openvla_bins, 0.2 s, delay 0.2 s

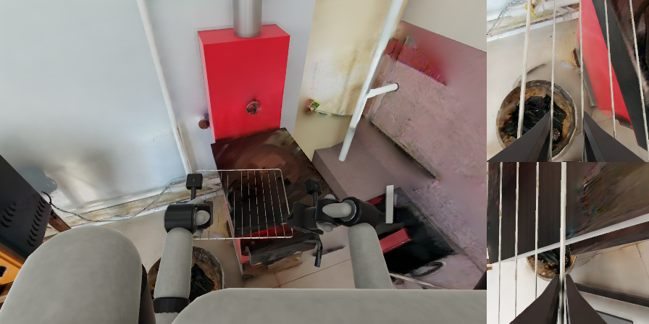R 138 174 720, -44 25 86, 87 34 35, 5. L -135 153 749, 0 14 99, 100 -2 0, 26. Base. Camera 1259, -1 -71 -70

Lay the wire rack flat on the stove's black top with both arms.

144 114 141 129 133 131 0 145 110 145 128 133 132 0 128 128 128
